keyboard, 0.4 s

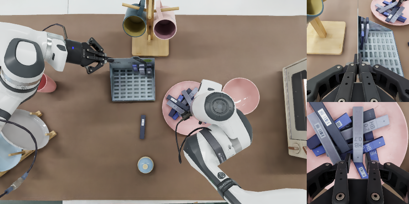R 168 810 67, 3 100 7, 88 -5 47, 32. L -160 723 243, 77 63 1, 2 0 -100, 3. Camera 854, 0 99 12, 100 0 0

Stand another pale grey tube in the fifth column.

R> r22 x32 L> x3
